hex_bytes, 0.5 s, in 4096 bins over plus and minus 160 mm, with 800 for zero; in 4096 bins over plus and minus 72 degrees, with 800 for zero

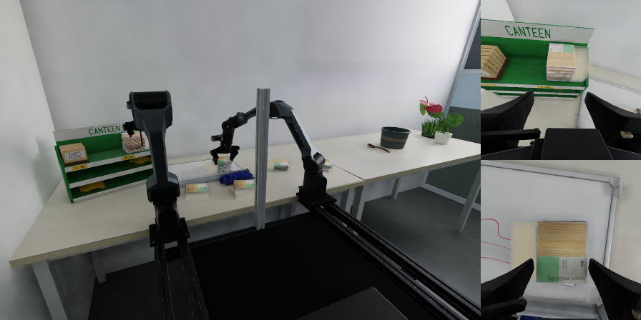R -86 462 1203, -15 95 28, 86 -1 51, 90. L -421 254 987, -51 63 59, 76 0 65, 87. Camera 519, 0 36 93, 100 -1 0

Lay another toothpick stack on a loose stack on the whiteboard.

7FF7F18078048037FD1468008008008008008001D5
